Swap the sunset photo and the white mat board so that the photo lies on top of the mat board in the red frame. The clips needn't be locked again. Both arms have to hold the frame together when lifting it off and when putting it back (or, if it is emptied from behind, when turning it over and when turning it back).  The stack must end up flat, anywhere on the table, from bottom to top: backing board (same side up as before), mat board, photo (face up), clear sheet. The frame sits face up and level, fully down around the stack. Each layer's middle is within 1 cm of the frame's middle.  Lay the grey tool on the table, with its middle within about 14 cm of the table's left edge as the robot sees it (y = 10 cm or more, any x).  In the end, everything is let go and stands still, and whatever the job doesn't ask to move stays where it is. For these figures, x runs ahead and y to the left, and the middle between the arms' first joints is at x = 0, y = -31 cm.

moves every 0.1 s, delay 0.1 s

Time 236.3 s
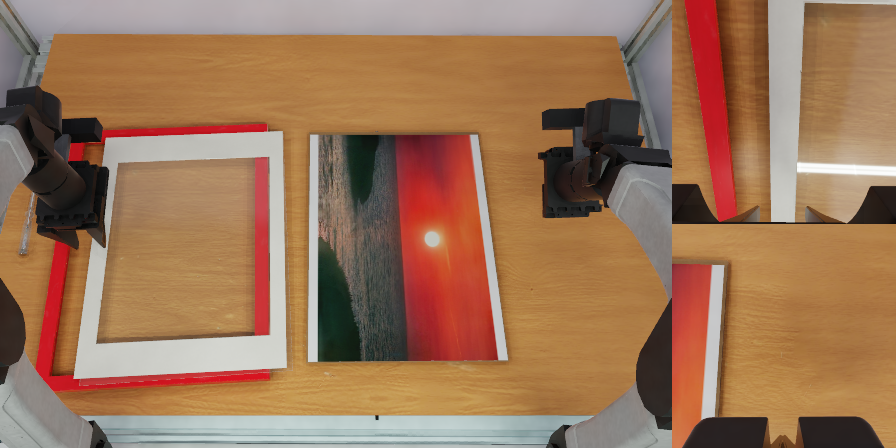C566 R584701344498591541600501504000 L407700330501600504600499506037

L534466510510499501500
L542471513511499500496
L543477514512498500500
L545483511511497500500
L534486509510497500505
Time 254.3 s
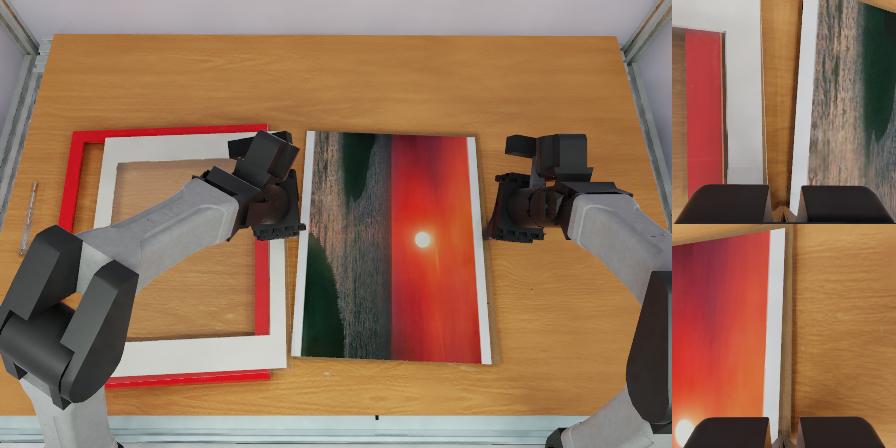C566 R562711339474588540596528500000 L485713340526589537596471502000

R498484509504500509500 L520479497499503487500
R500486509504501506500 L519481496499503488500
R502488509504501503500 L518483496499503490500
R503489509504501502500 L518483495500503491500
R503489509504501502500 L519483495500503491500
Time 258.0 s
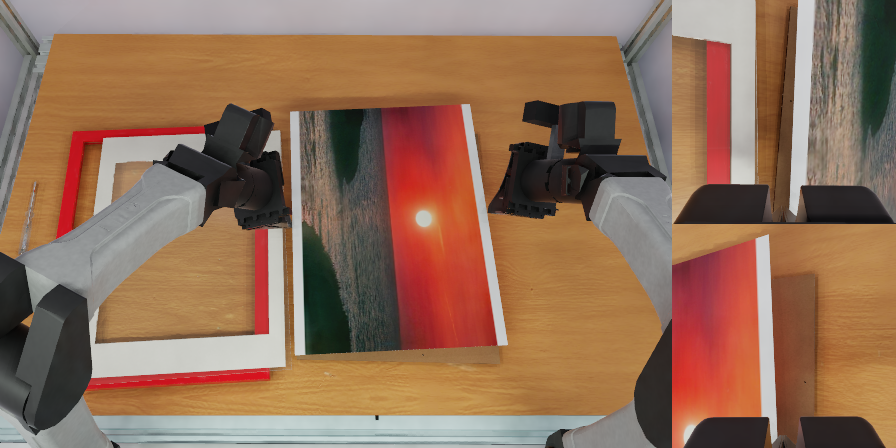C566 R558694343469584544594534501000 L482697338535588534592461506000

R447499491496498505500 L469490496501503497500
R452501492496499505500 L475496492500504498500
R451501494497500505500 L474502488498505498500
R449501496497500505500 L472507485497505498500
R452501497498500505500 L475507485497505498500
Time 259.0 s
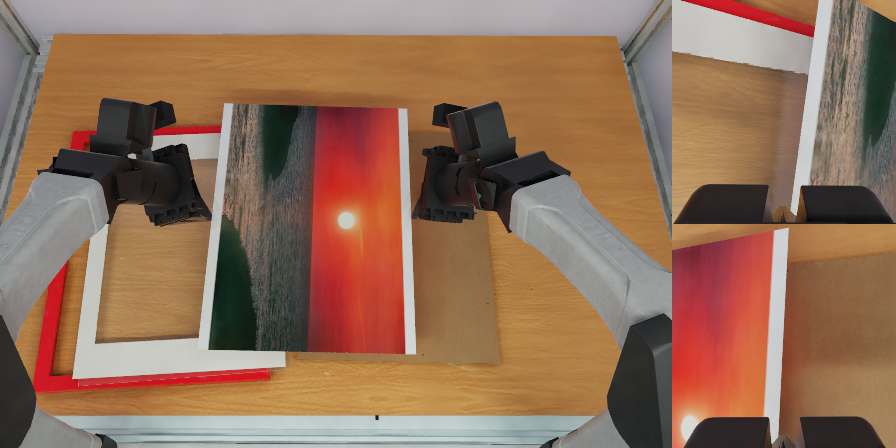C566 R529693339467585542594534504000 L452693339533586539592461510000

R453506499498500504500 L477507482496506497500
R450505499498500504500 L475507482496506497500
R449505500498500503500 L474508481496506496500
R453505500498500503500 L478508481495506496500
R452505498498500503500 L477509480495506496500
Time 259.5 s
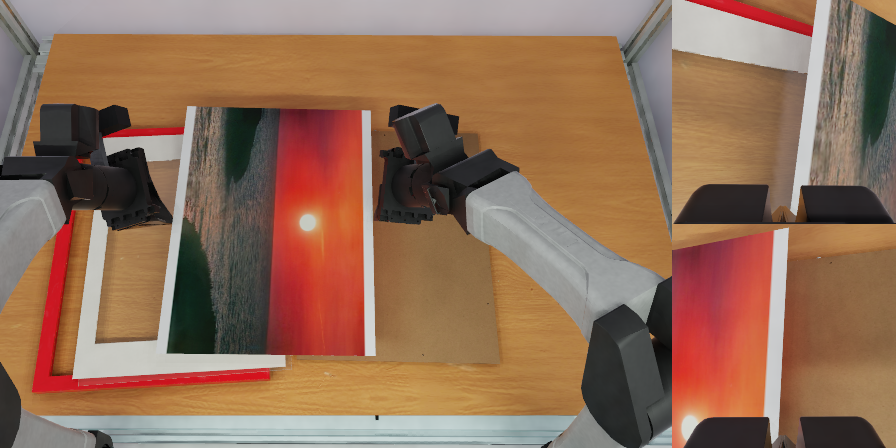C566 R514693339466585541593535506000 L437693337532586540592461511000

R451506498498501502500 L476508480495506496500
R454506498 L480508481495506495500
R453509497 L479511482496506495500
R455511498 L482512484496506495500
R458512499498501502500 L485513484495506495500
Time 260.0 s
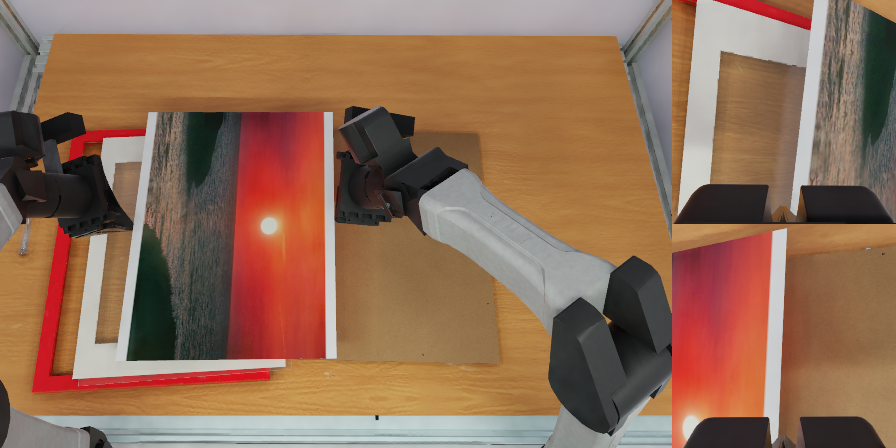C566 R499693338465584540593536507000 L423694335531586541592462511000

R465517497 L492519484494506494500
R472519498 L498524486494506494500
R475520499 L502527487493505493500
R478516500 L505527485492504494500
R481514501 L508528483490504494500
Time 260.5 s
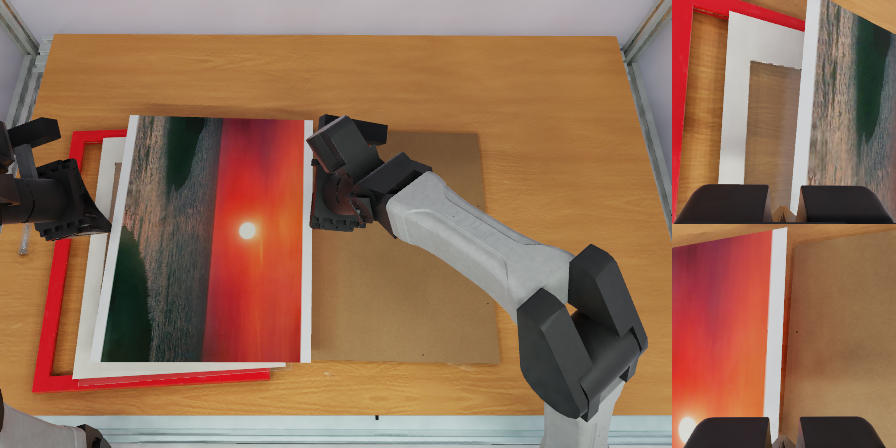C566 R492698337465585539593535505000 L416695335531585543592462508000

R483514501 L510528483490504494500
R484515500 L511529483490503494500
R488516499 L510527482490503494500
R491518497499500500500 L509525482490502495500
R494520496498500499500 L507523483490502496500
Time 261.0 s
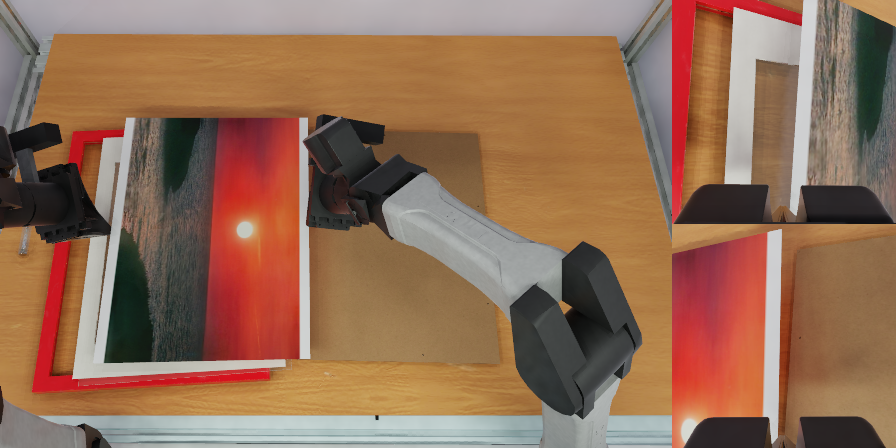C566 R491698339465584541593536505000 L415698335531585543592462508000

R495520495497500498500 L508522482490502495500
R495520494497500498500 L508521483490502495500
R494520495497500498500 L508522483490502495500
R494520495497500498500 L508521483490502495500
R494520495 L508521483490502495500
R494519495 L508521483490502495500
R494515495 L508517484491502496500
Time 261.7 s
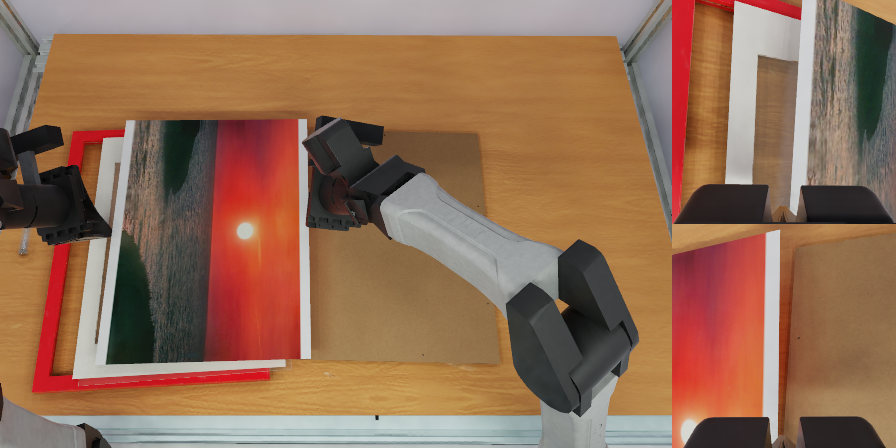C566 R491700339466585540594535505000 L415700334532585542592462508000

R494510496 L507513486493502496500
R494509496 L507512487493502496500
R494509496 L507512487493502496500
R494509496 L507512487493502496500
R494509496 L507512488493502496500
R494509496 L507512488493502496500
R494509496 L507512488494501496500
R494509496 L506511488494501497500
R494509496 L507511487493501496500
R494509496 L507510488494501496500
R494509495 L507510488494501497500
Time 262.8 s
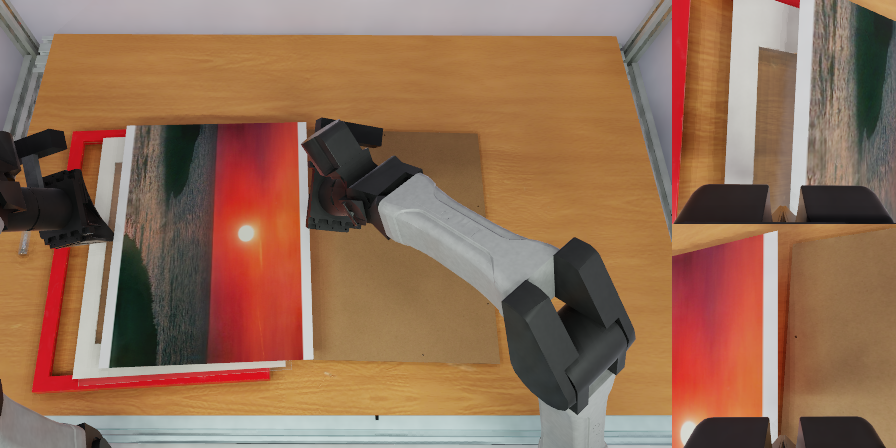C566 R491701339467585540594534505000 L415701334532586540592462508000

R494509496 L507510488494501496500
R494509495 L506510488494501496500
R494509495 L506510488494501497500
R494509495 L507510488494501497500
R494509495 L507510488494501497500
R494509495 L506510489494501496500
R494509495 L506509489494501497500
R493509495 L506509489494501497500
R493509495 L506509489494501497500
R493509495 L506509489494501497500
R493509495 L506509489494501497500
R493509495 L506509489494501497500
R492505496499499502500 L507506493496501496500
R491501497499498503500 L509503498498501496500
R492504497499498502500 L509506497497501495500
R492508496498498502500 L509510495495501495500
R492511496497498501500 L509513493493501495500
R492514496497498501500 L509516493492501494500
R492514496497498501500 L509514493493501495500
R493513496497498501500 L509512493494501495500
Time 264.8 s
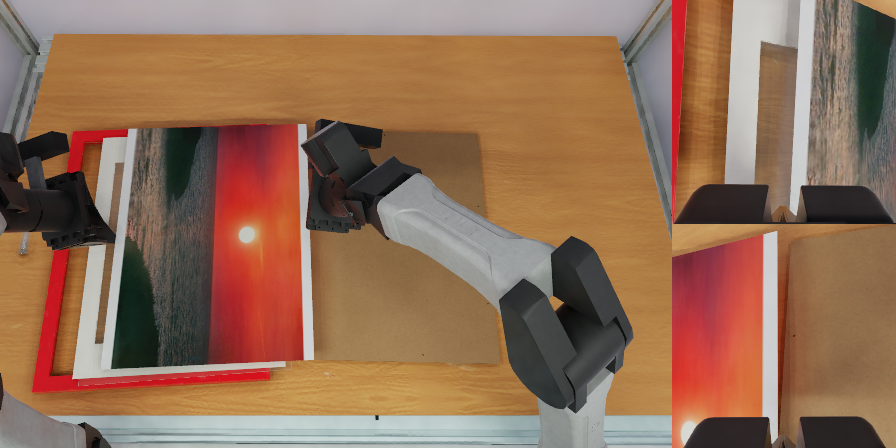C566 R491702339467586539594534504000 L415703333533586538592461509000

R493513496497499500500 L508511494494501495500
R496513497 L506512494494501496500
R498513498498499499500 L505511494494500497500
R497511498 L504508495495501497500
R497510498 L504507495496501497500
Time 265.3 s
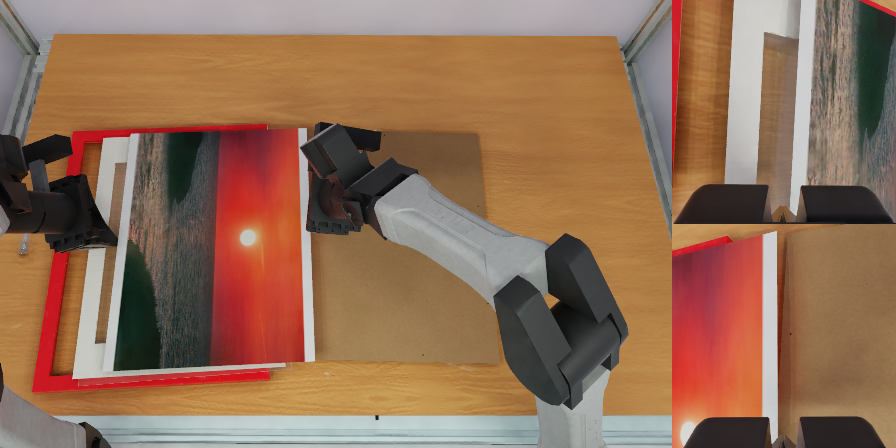C566 R491704339468587538594533504000 L415705333534587536591461510000

R497510498 L504507495496500497500
R497510498 L504507495496500497500
R497510498 L504507495496501497500
R497510498 L504507495496501497500
R497510498 L504507495496500497500
R497510498 L505507495496501497500
R497510498 L504507495496501497500
R497510498 L504507495496500497500
R497510498 L504507495496500497500
R497510498 L504507495496501497500
R497510498 L504507495496501497500
R496510494496499500500 L506507492495501497500
R495511491495499501500 L509508489493501496500
R494510492495499501500 L508508489493501496500
R494512492495499501500 L508509489493501496500
R494514491494499501500 L507511488492501496500
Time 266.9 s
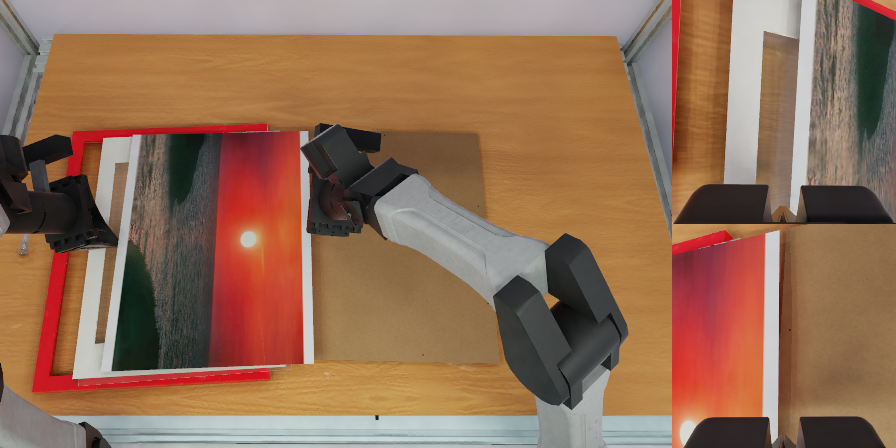C566 R492705338468587537594533504000 L415705333534587536591460510000

R495515492494499501500 L507513488492501496500
R495516494495500501500 L506514489492501497500
R496514496496500501500 L504513490493501498500
R498512496496500500500 L503511491493501498500
R498511496496500500500 L503510491493501498500
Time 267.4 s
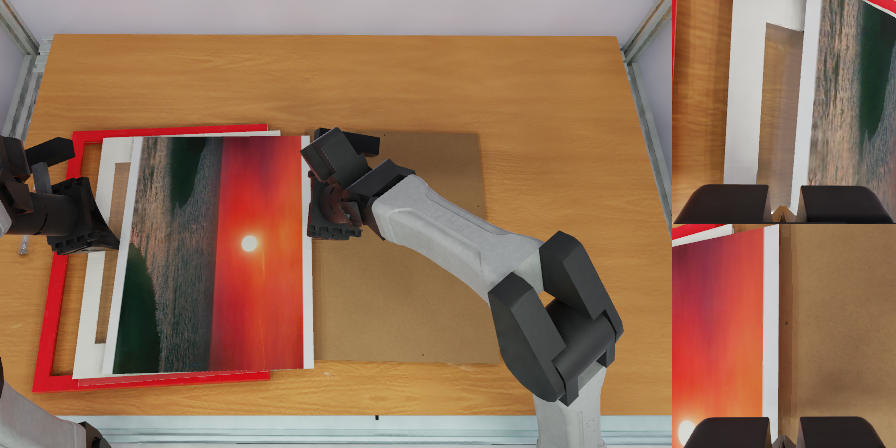C566 R492707336469589534595532503000 L416707332535587534591460511000

R497510497497500501500 L503510491494501499500
R497510498 L503508492495501499500
R497509498 L503508492495501499500
R497509498 L503508491494501499500
R497509499 L503508491494501499500
R497509499 L503508491494501499500
R497509498 L503508492495501499500
R497509498 L503508492495501499500
R497509498 L503508492494501499500
R497509498 L503508491494501499500
R497509499 L503508492495501499500
R497509498 L503508492495501499500
R497509499 L503508491494501499500
R496508501499500501500 L505507491494501498500
R494507503501500502500 L507507492494501497500
R493506505502499502500 L508506492495501496500
R494506506502500501500 L507507492495501496500
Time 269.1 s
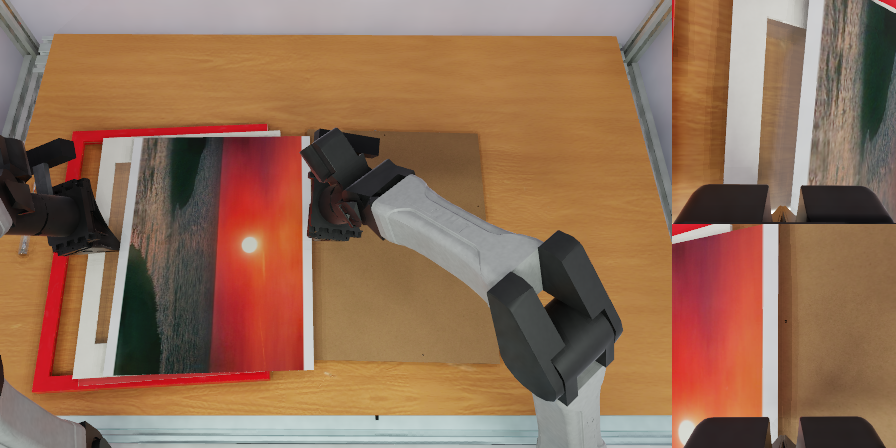C566 R492707337469589534595532503000 L416707332535588533591460511000

R495507505502499501500 L506508492494501497500
R495508505 L506508491494501497500
R495508504 L506507492494501497500
R495508501 L506507492494501497500
R495509500 L506508492494501497500
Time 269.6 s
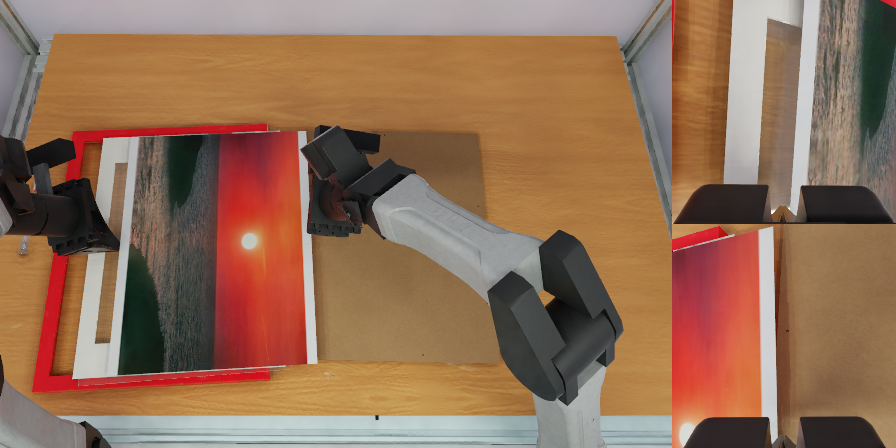C566 R492707338468588537594533504000 L416707332535588533591460511000

R495509500 L506507492494501497500
R495509500 L506507492494501497500
R495509500 L506507492494501497500
R495509500 L506507492494501497500
R495509500 L506507492494501497500
R495509500 L506507492494501497500
R495509500 L506507492494501497500
R495509500 L506507492495501497500
R495509500 L506507492495501497500
R500511500498500500500 L502506494496500498500
R504513500497500499500 L499504496497500499500
R504513500497500499500 L499504495497500499500
R507513500496500499500 L496504495
R510513500496500498500 L494503496498500500500
R513513500496500497500 L492503496
R512513502497501497500 L491503496499500501500
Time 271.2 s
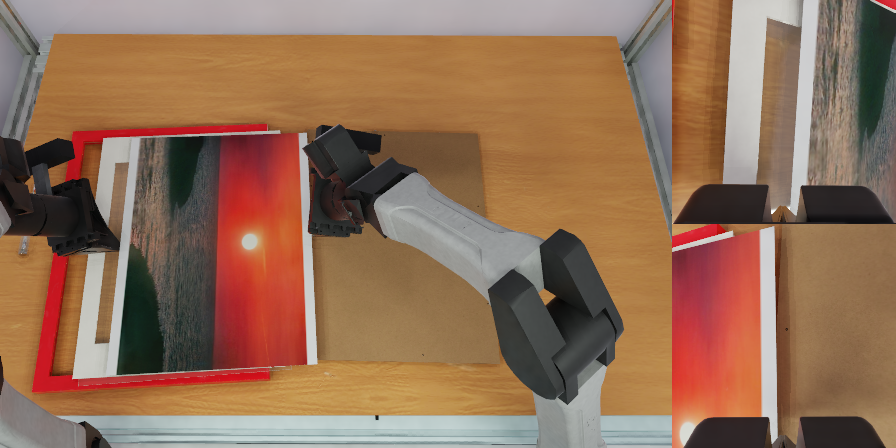C566 R492707338467588534594534503000 L416707332536587534590458511000

R511510503498501497500 L492503496
R511506504499501497500 L492503496
R511504505 L492502497499500503500
R510504506 L492503497499500503500
R510504508501501498500 L492503496498500503500
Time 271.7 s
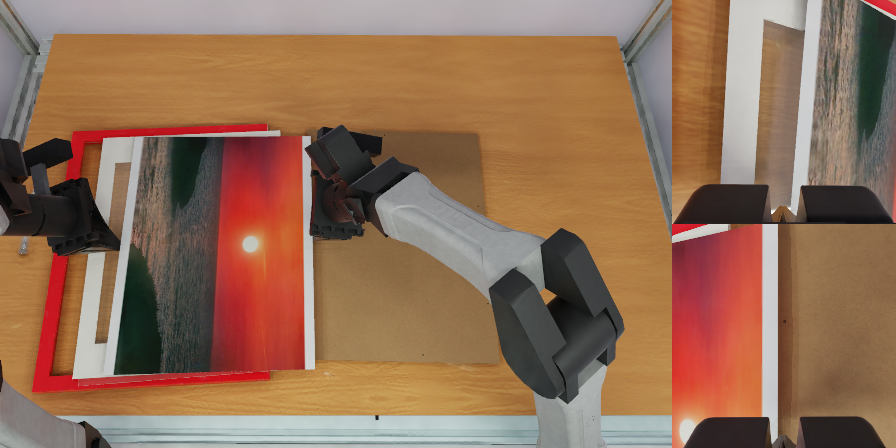C566 R492707336467589531594534503000 L416706332538586534589457511000

R509504509502501498500 L491503496498500504500
R509504509502501498500 L491503496498500504500
R510504509502501497500 L491503496498500504500
R509504508502502497500 L491503496498500504500
R509504508502502497500 L491503497498500503500
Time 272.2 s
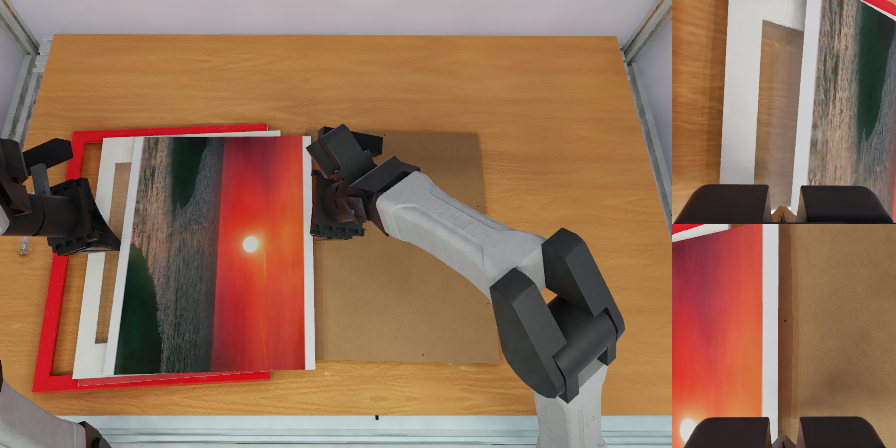C566 R492707336466589531594535503000 L416706332538586534589456510000

R508504507502502497500 L491503498499499504500
R508504505501501497500 L492503500500499504500
R507504503501501497500 L493503500500499503500
R506504503501501497500 L493502500500499503500
R506504503501501497500 L494502500499499503500
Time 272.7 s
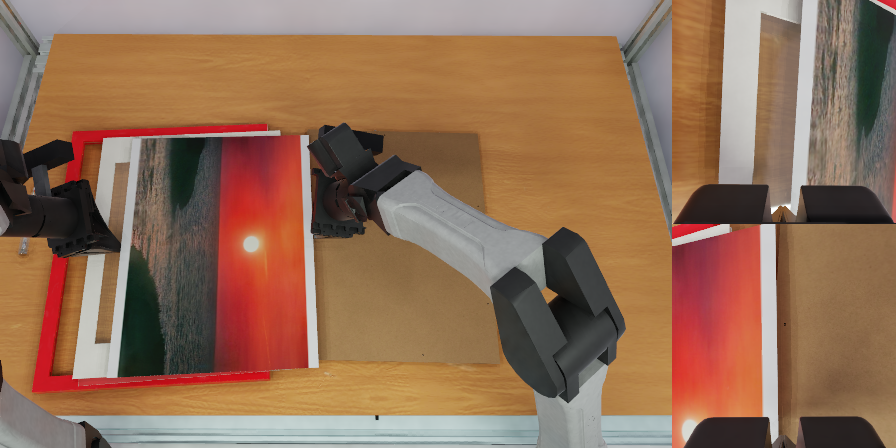C566 R493707337466588532594535504000 L416707331538586533589456510000

R506504502501501497500 L494502500499499503500
R505504502 L495502501
R504504501 L496501501
R503503500 L497501501
R502503499 L498500501
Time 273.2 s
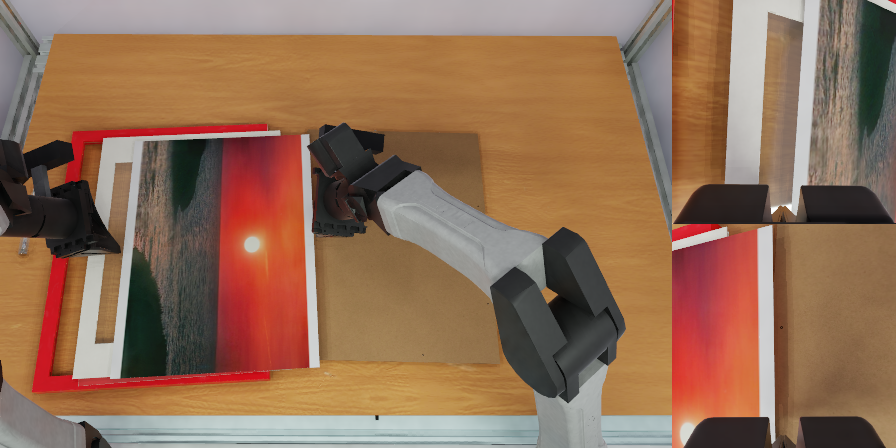C566 R493707338467589533594533504000 L415707331536587533590459511000

R502503499
R501503499
R501502498
R501502498
R500501498
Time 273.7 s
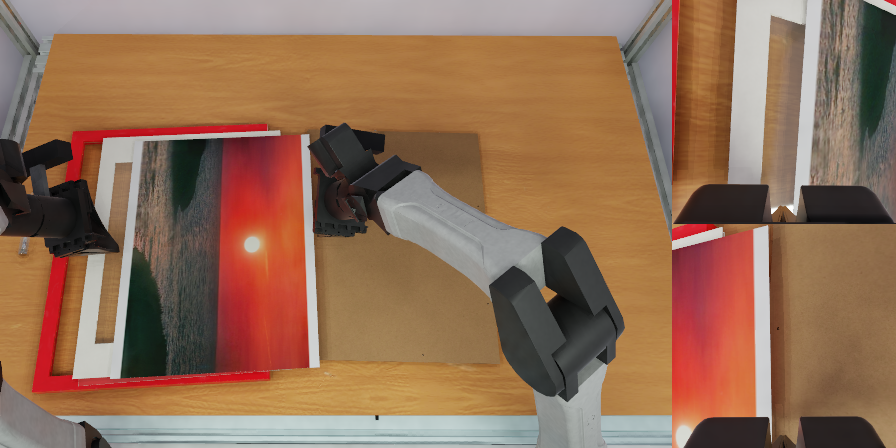C566 R494708338468589533594533503000 L415707331535588533591459511000

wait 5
R505490499 L500488501
R510480499 L499476503
R516465501 L501460504
R518448506503500503500 L503449504503500501500
R521443513506498503500 L517457506506504503500
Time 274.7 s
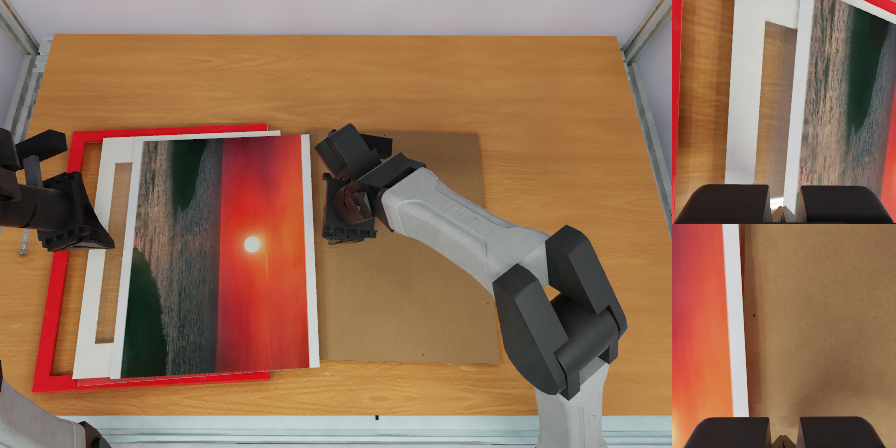C566 R500708335474593527596527500000 L415700331537588529590458513000

R522444519509496504500 L531466510509508505500
R523452520509495503500 L540477509507510506500
R528464517507494500500 L546485508506510506500
R530470517507493498500 L544488509506509506500
R531471517508492498500 L544488510507508506500
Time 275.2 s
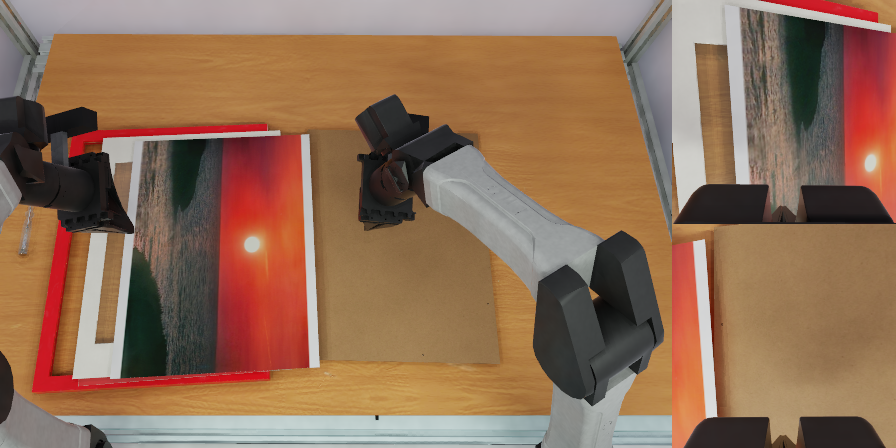C566 R514700338478594526597522502000 L427693334536589529593463498000

R520470516509494500500 L531489507505505505500
R521470516509494499500 L531488508506504505500
R525471516508493498500 L534489510507505505500
R533472518508493496500 L542491510507508505500
R524472519509495498500 L533492507505506504500
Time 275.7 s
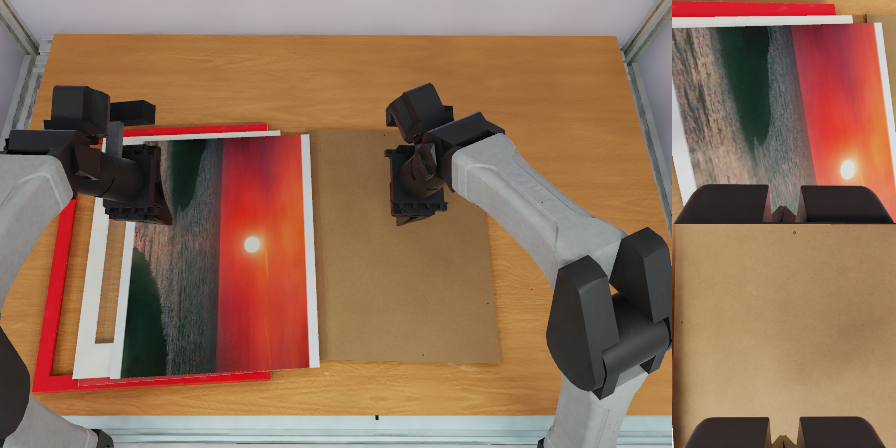C566 R526700340483596523598516508000 L441692337533589530594470485000

R524472519509494498500 L532495508504505504500
R527473518509494497500 L535498509503506505500
R533473520509493495500 L543500510504508505500
R526474518509495496500 L535500506503506504500
R526477519509494496500 L533500506503505504500
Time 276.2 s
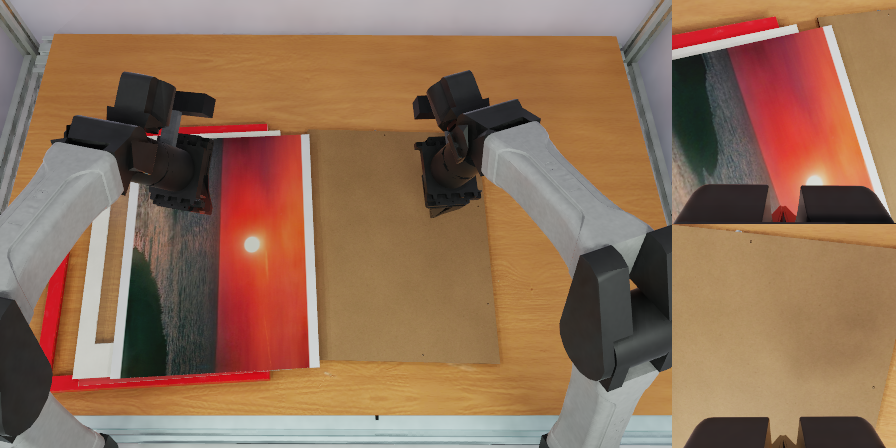C566 R540699343488597522599510513000 L456690340533590530593476471000

R528481518508494495500 L536500508503506505500
R535484519508493493500 L543500509504508505500
R527484517508495494500 L534501504502506504500
R516497514507496496500 L533501503502506504500
R507510512506497499500 L535500505502506505500
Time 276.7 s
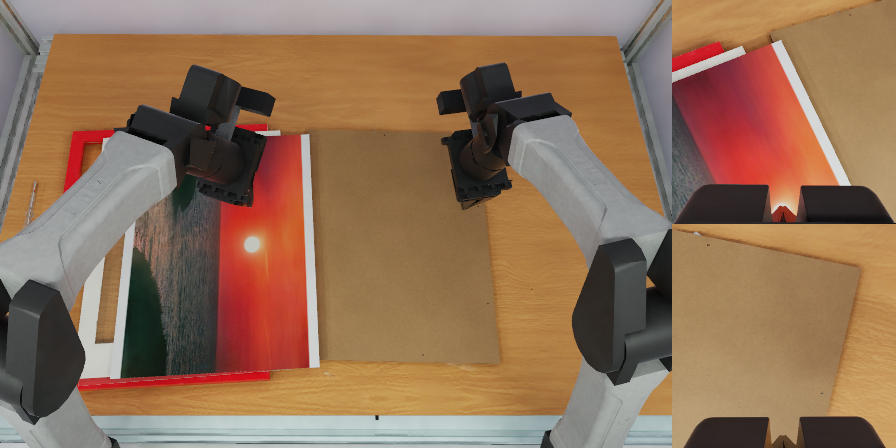C566 R551699347493597524598502518000 L470690343531590531590482460000

R505523508504498500500 L542501507503508506500
R506521499 L534502502502507504500
R504513499 L534502502502507505500
R501504501 L535501504503508505500
R500500503 L541501508504509506500
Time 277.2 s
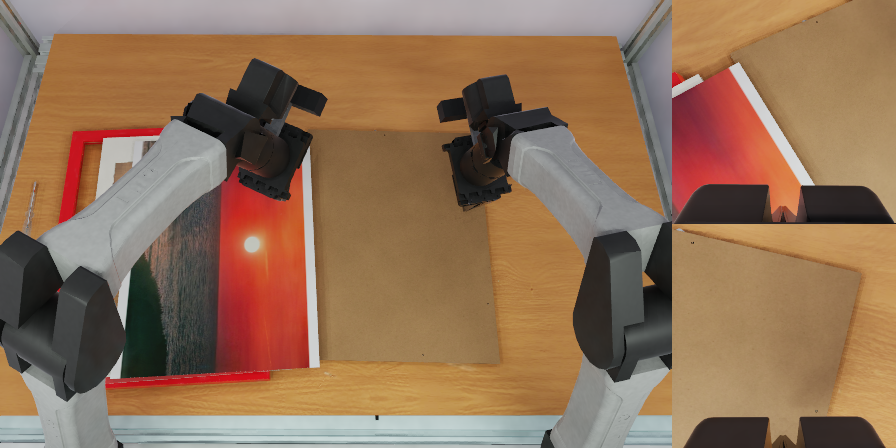C566 R553705349494596527598501520000 L483690347529591531586488451000

R500500502 L533502501503508505500
R500500502 L533507502503509505500
L534510503503510506500
L537512506504510506500
L529511500502508505500
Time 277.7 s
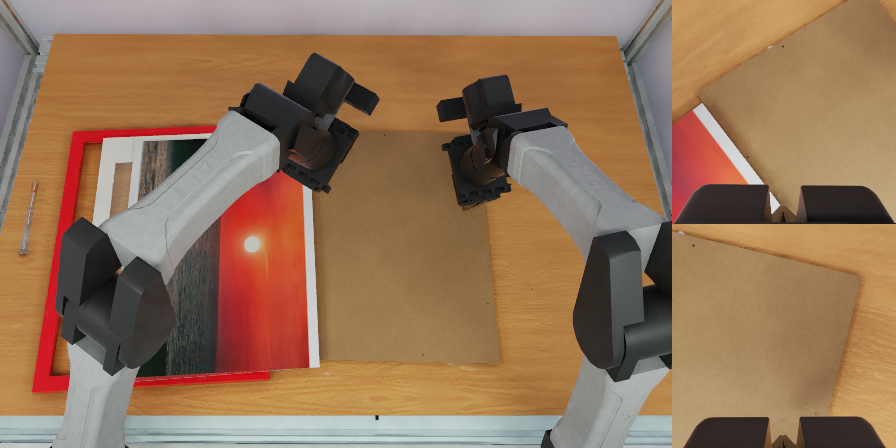C566 R553705349493596528598501520000 L497691351528591532581496441000

L518516497501505504500
L508518497501503502500
L505520498
L502525494499501503500
L500525490497501503500
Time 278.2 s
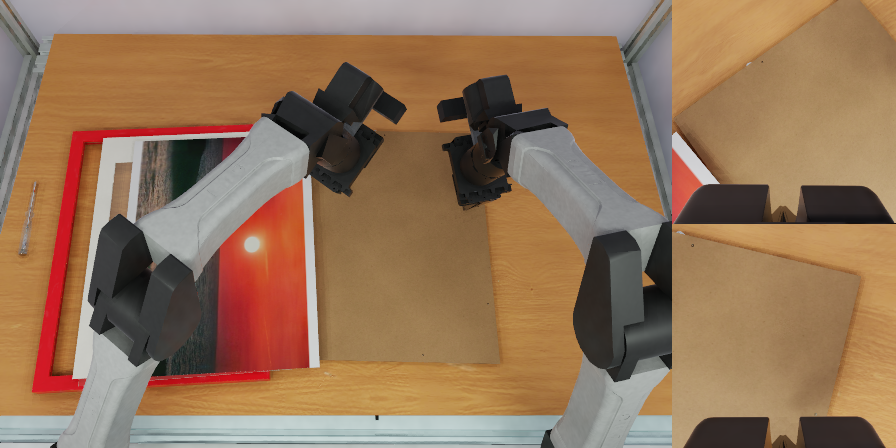C566 R553705349493596528598501520000 L503695352528590533578499437000

L501523491498501503500
L502523490497501503500
L502522490497501503500
L502522490497501503500
L502524489497501503500
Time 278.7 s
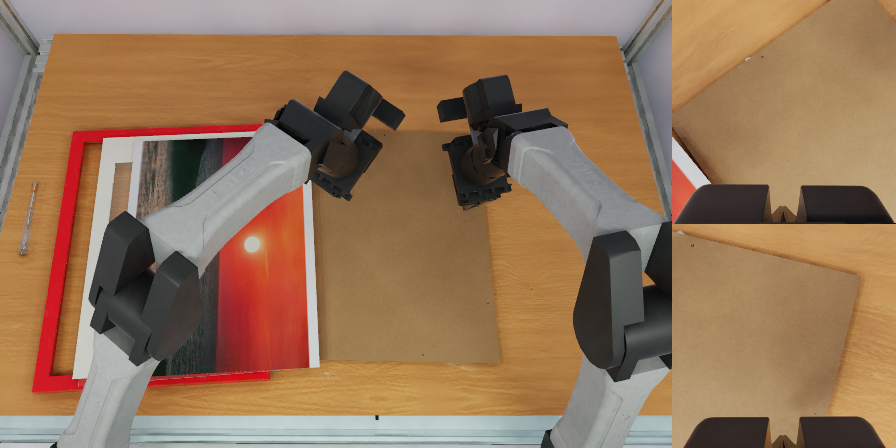C566 R553705349493596528598501520000 L503699353528590534578499437000

L502521489497501503500
L502519489497501503500
L502516489497501502500
L502515489497501502500
L502515488497501502500
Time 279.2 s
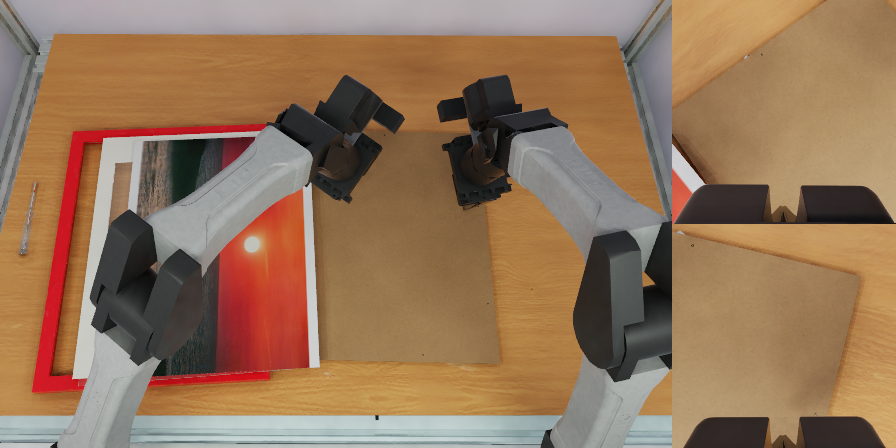C566 R553705349493596528598501520000 L503701353528590534578499437000

L502514489497501502500
L502511490498501502500
L503505494
L501502497
hold
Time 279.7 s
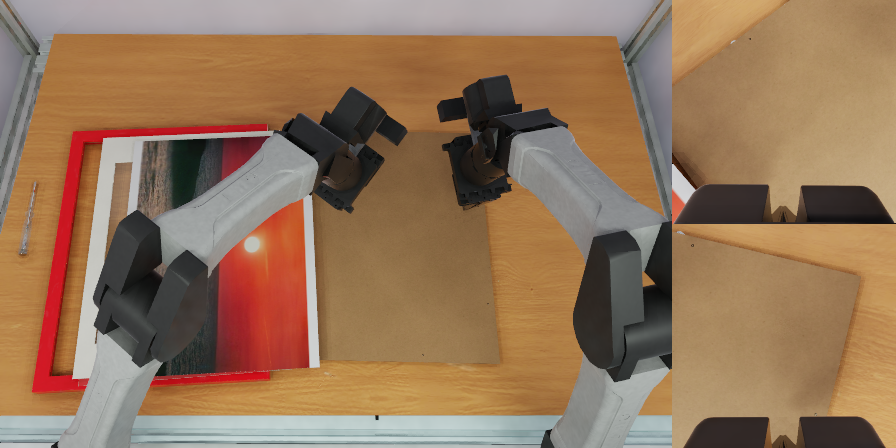C566 R553705349493596528598501520000 L504705350527591531577500436000

hold
hold
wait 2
R500506500 L500506501
R500511500 L500511501
R501514499 L499514499
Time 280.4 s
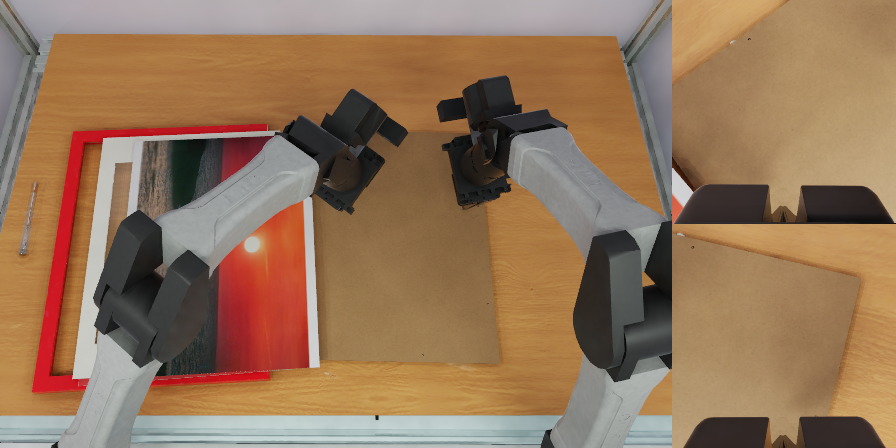C566 R553706350493595529598501520000 L504706350527591532577500436000

R501511498 L498511499
R501511499 L498510499
R500513499 L499510500
R500515499 L499512499
R501517497 L499512499
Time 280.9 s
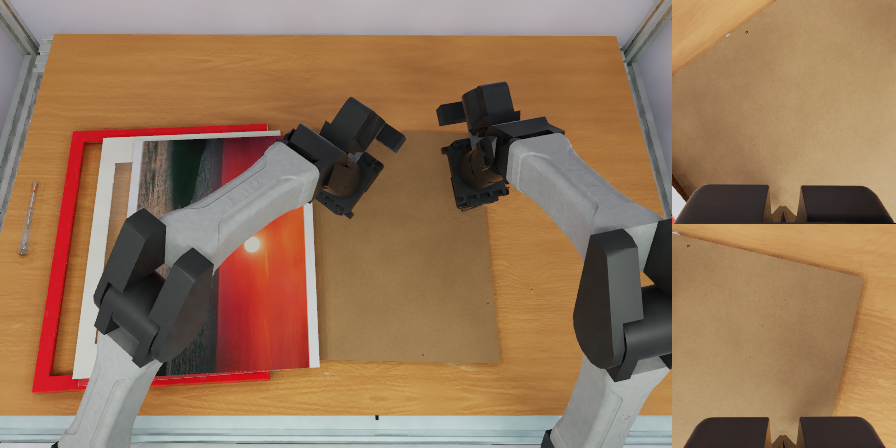C566 R553708350493595531598501520000 L504709350527591532577500436000

R501518496497500499500 L499513500
R501516496497500499500 L498512499
R500513497 L498509499
R500510498 L498506499
R500509498 L498506499
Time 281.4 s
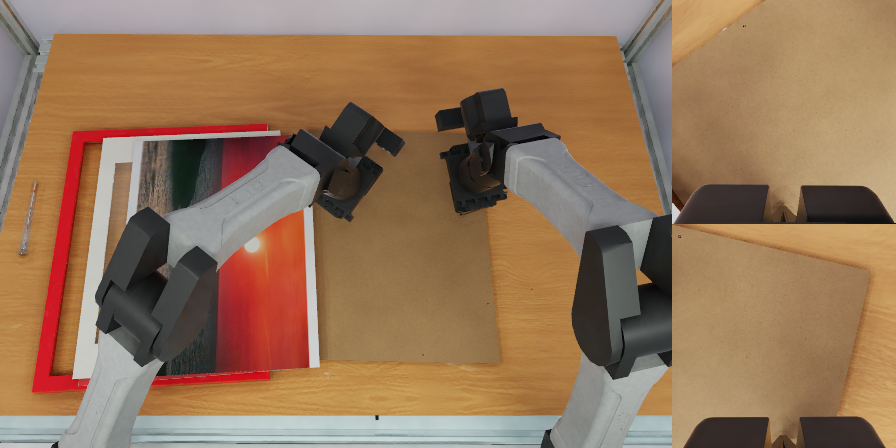C566 R553711350493595531598501520000 L504712350527591532577500436000

R500509498 L498506499
R500509498 L498506499
R500508498 L498506499
R500506499 L498506499
R500506499 L499506499
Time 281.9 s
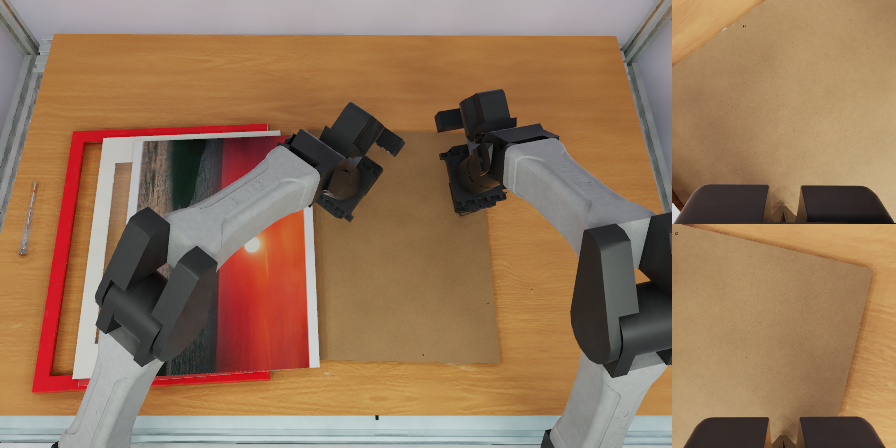C566 R553712350493595530598501520000 L504712350527591532577500436000

R500506499 L499506499
R500506499 L499505499
R500506499 L499505499
R500506499 L499505499
R500506499 L499505499
R500506499 L499505499
R500505499 L499505499
R500506499 L499505499
R502507497 L502505500
R504509495 L505506501500501500500
R507509491498501499500 L508505503501501499500
R510509487497502499500 L510505504501502499500
R514509483496503499500 L515505505502502498500
R518509478495504499500 L519505506503503497500
R520509472494504498500 L522505506504503496500
R522510467492505498500 L524505504503504496500
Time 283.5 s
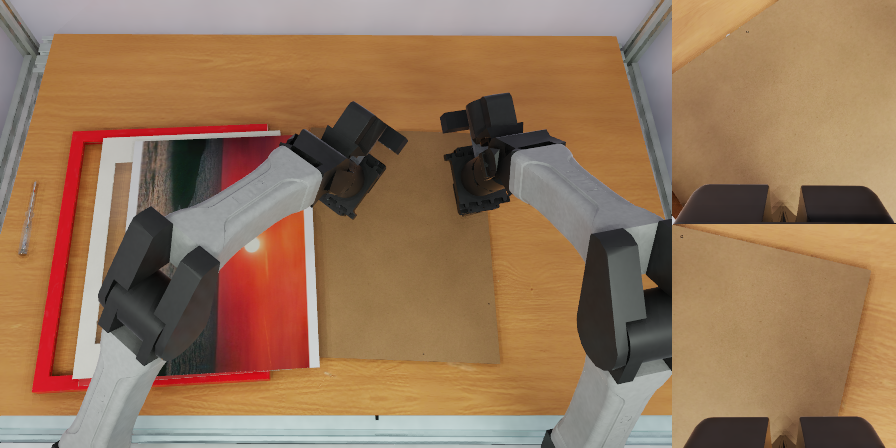C566 R555712349492594533598502519000 L506712352529589535577500436000

R522509465492505497500 L525505502503504497500
R522509463491505497500 L527505501503505497500
R522510461491505497500 L529505500503505496500
R500500500500500500500 L500500500500500500500
R500500500 L500500500500500500500
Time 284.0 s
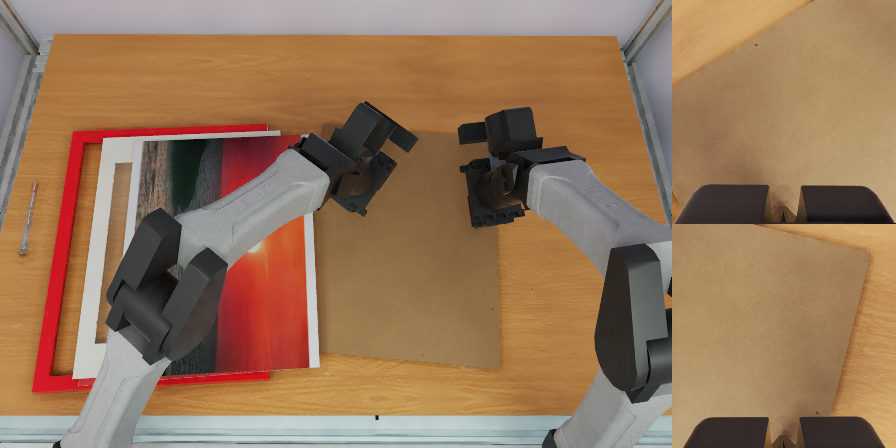C566 R559712344492594533599503515000 L511712354532586539576501435000

L499500496
L497500497
L496501498
L497500497
L498500496
